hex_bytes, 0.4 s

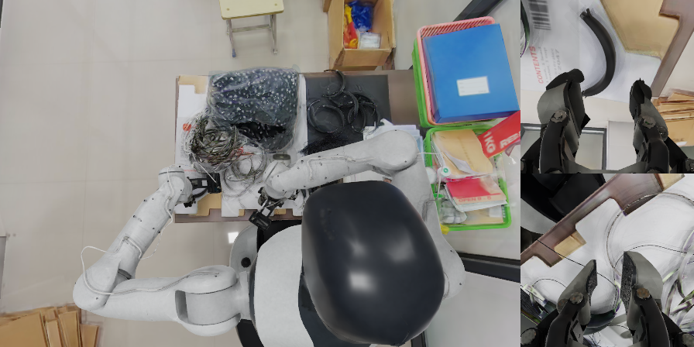R 27 1164 87, -15 96 -22, -83 0 55, 23. L -251 1155 117, 1 100 1, 14 1 -99, 42. Camera 1227, 0 99 16, 100 0 0

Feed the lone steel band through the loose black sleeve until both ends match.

7F3802859801703804D077EF7FF8617F77EC88CA60
